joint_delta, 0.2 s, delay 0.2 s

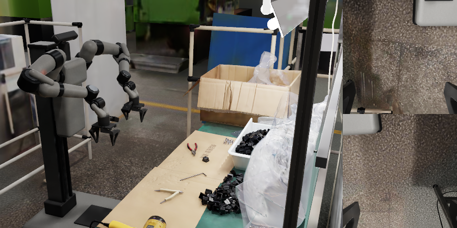R joints -55 74 -74 -141 -6 59 -59, 356 -198 102, 1 -3 -100, 100 -4 1, 89. L joints -53 72 -76 -142 -7 59 -57, 337 170 87, -2 -1 -100, -100 1 2, 89. Torso joints 520. Base. Camera 1234 -1665 860, -32 88 -34, 94 34 0

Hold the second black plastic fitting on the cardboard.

L500500500500500500500499 B519494500
